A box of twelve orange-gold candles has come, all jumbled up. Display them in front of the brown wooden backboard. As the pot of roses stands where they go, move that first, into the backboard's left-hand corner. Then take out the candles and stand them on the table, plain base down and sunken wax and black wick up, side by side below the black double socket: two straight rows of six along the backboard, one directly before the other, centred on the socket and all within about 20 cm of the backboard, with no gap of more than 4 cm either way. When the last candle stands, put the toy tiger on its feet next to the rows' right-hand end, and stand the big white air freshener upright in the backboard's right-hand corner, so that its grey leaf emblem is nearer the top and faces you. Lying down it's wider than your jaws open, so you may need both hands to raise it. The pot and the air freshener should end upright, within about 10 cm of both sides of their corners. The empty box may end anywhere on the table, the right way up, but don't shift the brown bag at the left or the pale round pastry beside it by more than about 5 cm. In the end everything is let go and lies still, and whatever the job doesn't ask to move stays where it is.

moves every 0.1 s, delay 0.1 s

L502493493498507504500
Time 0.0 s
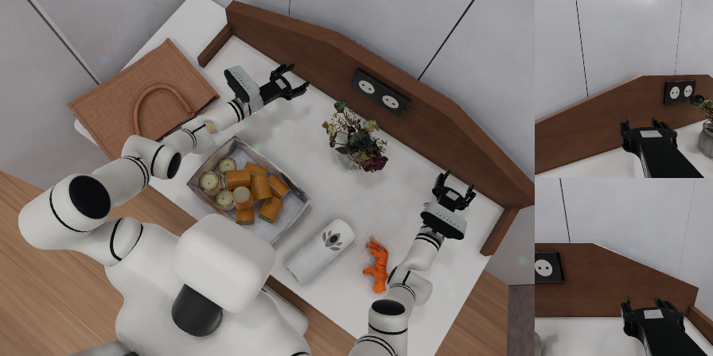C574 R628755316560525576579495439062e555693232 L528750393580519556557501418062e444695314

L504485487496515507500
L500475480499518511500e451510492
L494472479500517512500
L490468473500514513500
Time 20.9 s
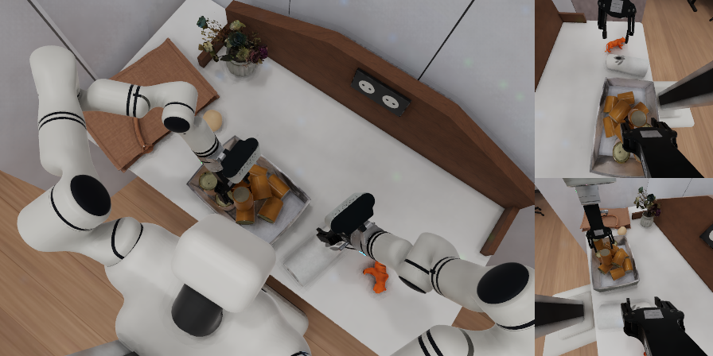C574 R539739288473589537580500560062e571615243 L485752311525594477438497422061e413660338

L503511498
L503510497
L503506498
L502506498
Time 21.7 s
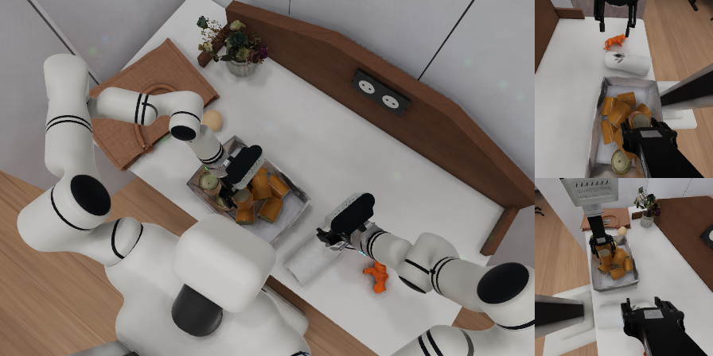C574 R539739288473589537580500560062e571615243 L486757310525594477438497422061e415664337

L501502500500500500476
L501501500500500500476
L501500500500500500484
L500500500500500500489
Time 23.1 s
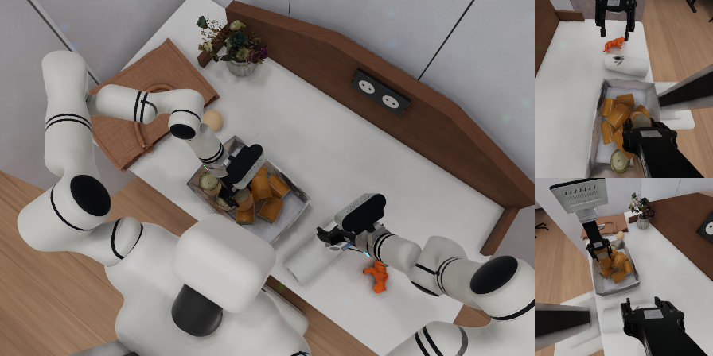C574 R538738288462584539584514553062e571618245 L487751309526593475437496422048e413662338

R497499500499509517500 L510473501492498489490
R496499499499509517500 L516478500490499486490
R497500499500509516500 L522482501489497486490
R497500498499510517500 L527483500489496486490
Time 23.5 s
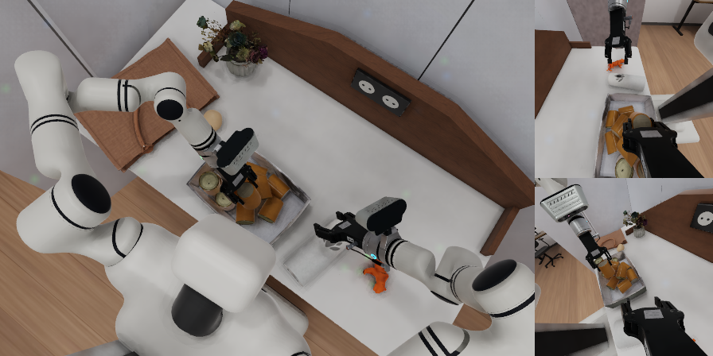C574 R537738288450575544585531543062e574625244 L492742308540585464436497423048e408660336

R498500498499510517500 L532483498489497485490
R497500499499509516500 L534483497489498485490
R498500499499506510500 L521490498493498491490
R497500499499506510500 L521490498493498491490
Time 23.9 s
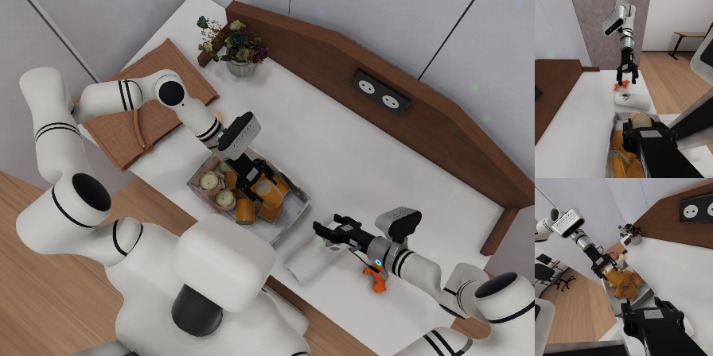C574 R536737288441563551580550532062e579634240 L503736307556569454438499422048e407668333

R497498501499508514500 L529486498491499488490
R499500499500505510500 L523488499493499491490
R498500499500506510500 L522488498493499491490
R497498501499508515500 L527484498491499487490
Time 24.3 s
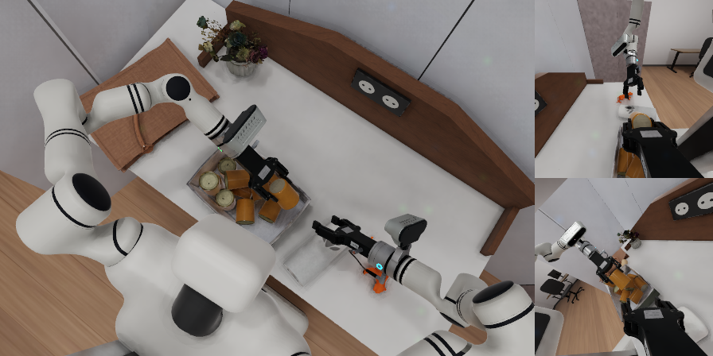C574 R535736288436552556573564525062e581642237 L513731306565555448438500422048e411676330

R499501499499506510500 L521488499493499491490
R498501499500505509500 L518490500493499492490
R497498501500507511500 L519487501493500489490
R498500499499506510500 L518488501493499491490
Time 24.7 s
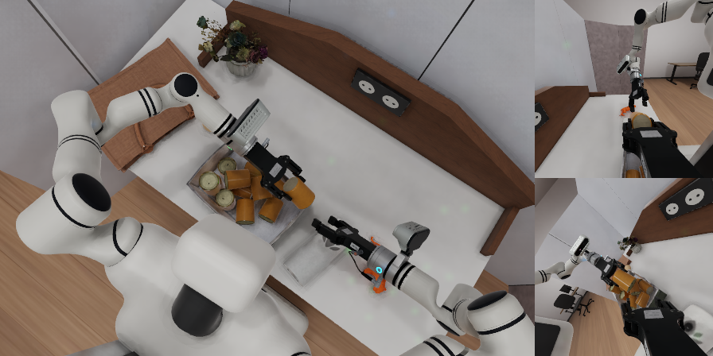C574 R534736288434542562564575518062e582651234 L522726306572539443438501421048e416681328

R498500500499507513500 L510493500496499496490
R498499501500509516500 L504497500
R497500499499510517500 L501498500
R496499499499510517500 L501498501
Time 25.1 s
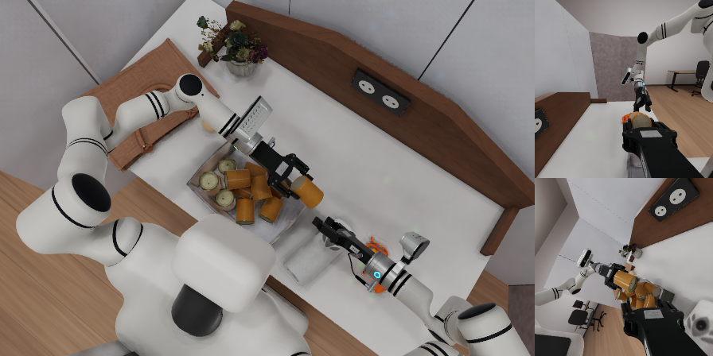C574 R533735289434530568551585512062e582659230 L524725305574535443439500421048e419684327

R497499500499510517500 L501498501
R497500499499510517500 L501498501
R497499499499510517500 L501498501
R496499499499510517500 L501498501
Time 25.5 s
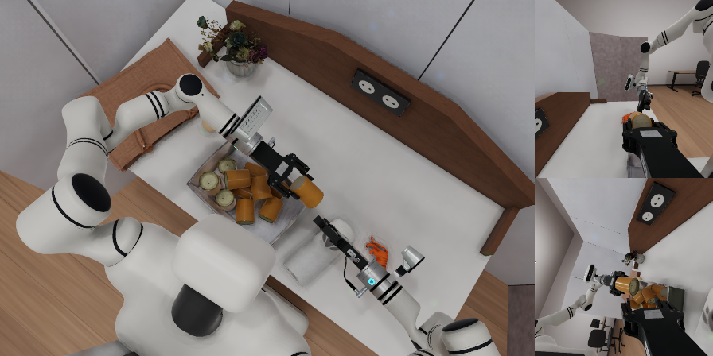C574 R532734289439513578527596505062e578672224 L524725306574535443439500421048e419684327

R497499499499510517500
R497499499499510517500
R497499500500510517500
R497499500500510517500
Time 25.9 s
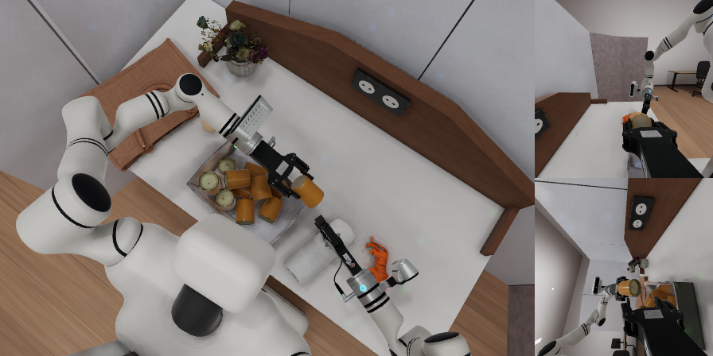C574 R531733289449500586504600503062e573682218 L524725306574535443439500421048e419684327

R497500499499510517500
R497499499499510517500
R497499500499510517500
R497499500499510518500
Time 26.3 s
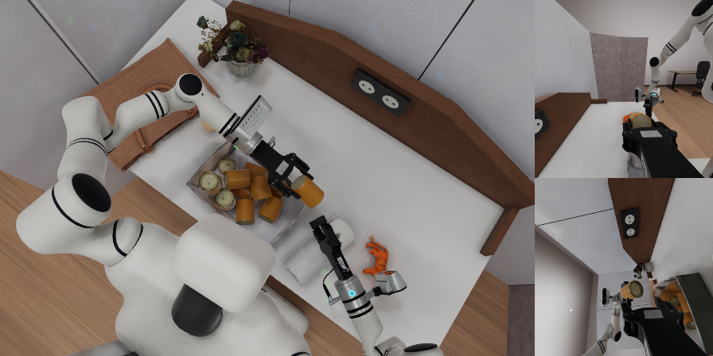C574 R530732289463489592480598503062e566690213 L524724306574535443439500421048e419684327

R497499500499510517500
R497499500499510517500
R498499500499510518500
R498499499499510517500
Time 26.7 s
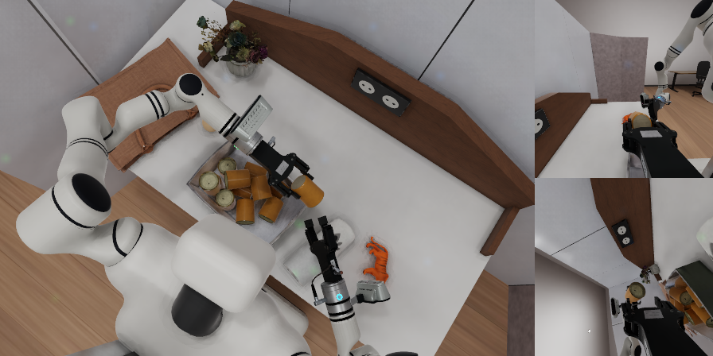C574 R529731289477483596460591506062e560695210 L524724306574535443439500421048e419684327

R498499499499510517500
R498499500499510518500
R498499500500506510500
R499500500500502503500
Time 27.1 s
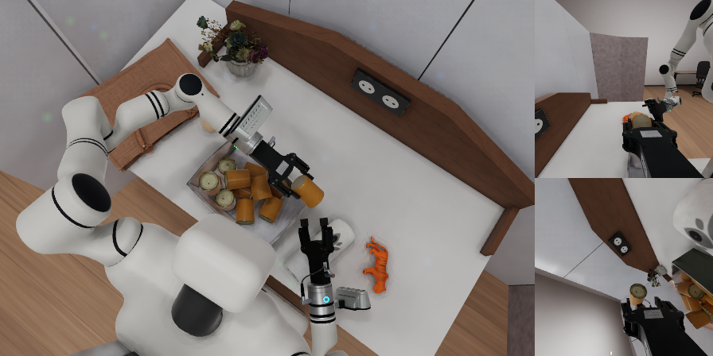C574 R528731289493480598442580512062e553699207 L524724306574535443439500421048e419684327

hold
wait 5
R500499509
R500497519
R498495523
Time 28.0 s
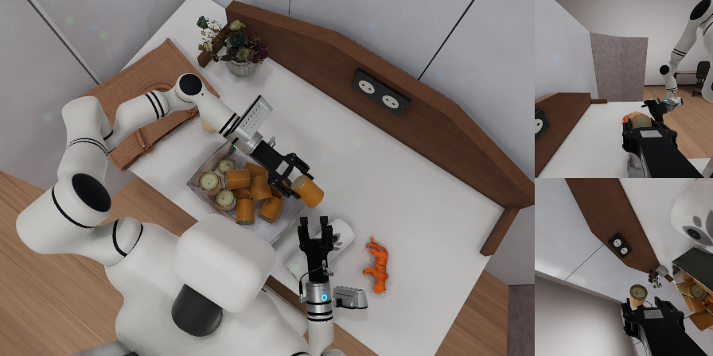C574 R529731292495480598441579513062e552700209 L524724306574535443439500421048e419684327

R497495520
R497497513
R497497511
R498497511
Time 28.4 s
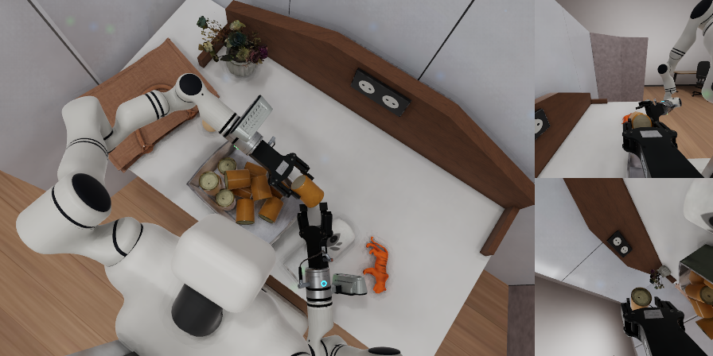C574 R529730298495480598441579513062e553699212 L524724306574535443439500421048e419684327

R498497510
R498498507
R498498507
R498498507
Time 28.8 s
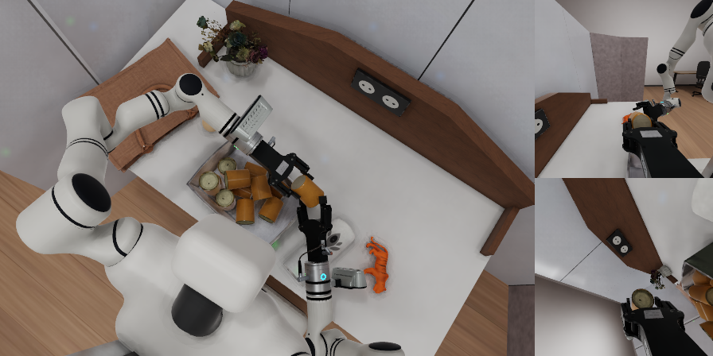C574 R529729301495480598441579513062e554699214 L524724306574535443439500421048e419684327

R498498508
R498498508
R498498506e501500498
R498498502500500500475e501500496
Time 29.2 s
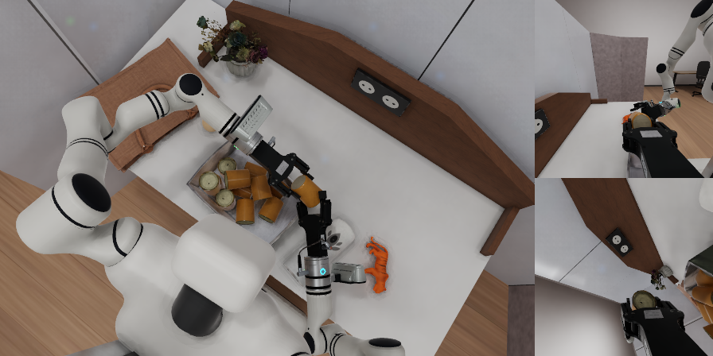C574 R528728304495480598441579513062e554698216 L524724306574535443439500421048e419684327

R499501499499500500475
R500501499499500500484
R500501500500500499486
R500501500500500499486
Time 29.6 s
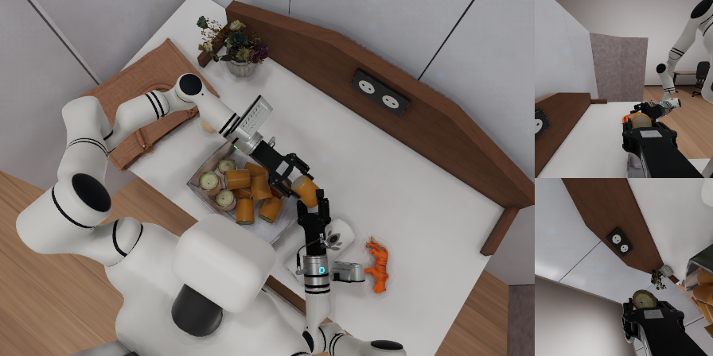C574 R528728305495480598440579513051e554698215 L524724306574535443439500421048e419684327

R500501500500500500486
hold
hold
hold
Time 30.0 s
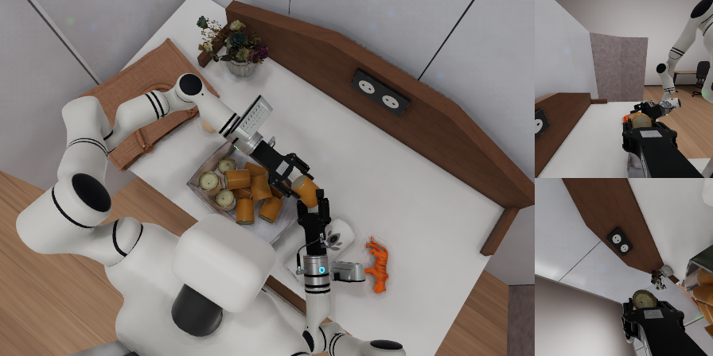C574 R528728305495480598441579513051e554699215 L524724306574535443439500421048e419684327

hold
L500500500500500500514
L500500500500500500514
L500501500500500500511
hold
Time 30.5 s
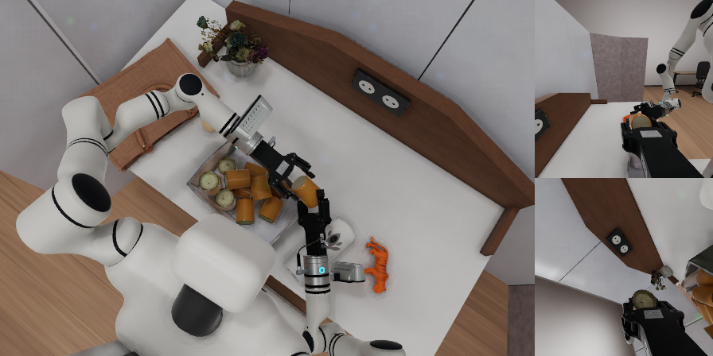C574 R528728305495481598441579513051e554699215 L524724306574535443439500421060e419684327

hold
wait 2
L490496507
L480492514
R501501491499500497490 L474491520500498501500
